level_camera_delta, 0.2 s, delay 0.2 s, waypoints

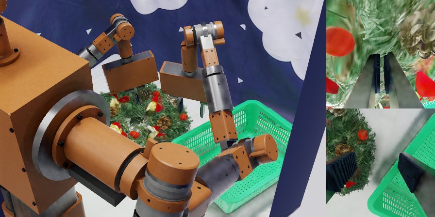R 82 927 1021, 7 98 16, 94 -1 -33, 57. L -81 1014 1149, 17 98 -11, 94 -12 32, 4. Camera 1071, 0 67 74, 100 0 0

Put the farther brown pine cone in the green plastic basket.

R433530533485494507501 L499502500500500500499
